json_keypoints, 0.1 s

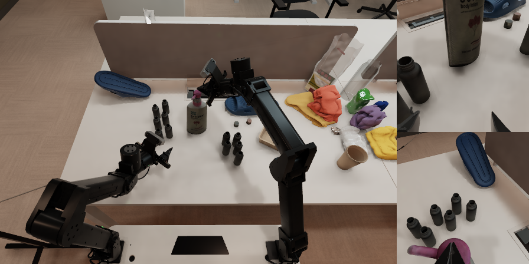R 513 3 278, 36 82 -44, 91 -41 0, 0. L 366 139 104, 75 -56 -34, -60 -80 1, 54. Camera -85 21 863, 57 -2 -82, 0 -100 2
{"right": {"points": [469.5, -95.7, 330.8, 503.9, 6.7, 277.8, 522.2, -1.4, 277.8]}, "left": {"points": [275.5, 206.9, 145.3, 343.9, 109.8, 104.4, 387.9, 169.1, 103.9]}}

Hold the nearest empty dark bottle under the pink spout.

{"right": {"points": [469.3, -95.6, 331.1, 503.9, 6.9, 278.1, 522.1, -1.3, 278.0]}, "left": {"points": [278.2, 231.0, 146.0, 347.8, 135.5, 103.6, 390.8, 195.5, 103.2]}}
